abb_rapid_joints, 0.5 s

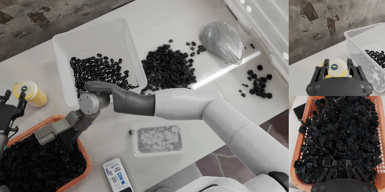R joints 54 -1 -69 -69 15 37 49, 373 231 124, -10 70 -70, 99 13 -1, 22. L joints -12 29 -8 -83 -19 16 -48, 578 272 211, 79 -59 -19, -60 -80 0, 40. Camera 163 24 1016, 25 -14 -96, -49 -87 0
T_ROB_R: MoveAbsJ [53.7,-1.3,-69.2,-68.6,15.2,37.3,49.5], vmax, fine, tool0;
T_ROB_R: g_MoveTo 21.5;
T_ROB_L: MoveAbsJ [-11.7,28.6,-7.9,-82.8,-18.6,16.1,-48.5], vmax, fine, tool0;
T_ROB_L: g_MoveTo 40.4;

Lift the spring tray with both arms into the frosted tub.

T_ROB_R: MoveAbsJ [53.5,-1.2,-69.7,-68.2,15.5,36.6,49.0], vmax, fine, tool0;
T_ROB_R: g_MoveTo 27.5;
T_ROB_L: g_MoveTo 39.7;
